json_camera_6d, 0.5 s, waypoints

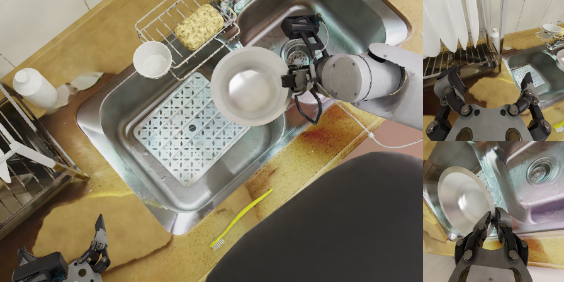R 156 -130 987, -42 -10 90, 90 -20 39, 8. L -249 149 780, -38 -81 45, 92 -39 9, 121. Camera 1175, 0 -21 -98
{"right": {"position": [0.156, -0.130, 0.987], "rotation": [-0.139, -0.974, -0.176, 0.897, -0.200, 0.394], "gripper": 0.008}, "left": {"position": [-0.249, 0.149, 0.780], "rotation": [-0.098, -0.447, -0.889, 0.918, -0.386, 0.093], "gripper": 0.121}}

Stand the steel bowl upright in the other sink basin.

{"right": {"position": [0.270, -0.229, 1.030], "rotation": [0.213, -0.963, -0.167, 0.946, 0.161, 0.283], "gripper": 0.000}, "left": {"position": [-0.249, 0.149, 0.780], "rotation": [-0.098, -0.447, -0.889, 0.918, -0.386, 0.093], "gripper": 0.121}}
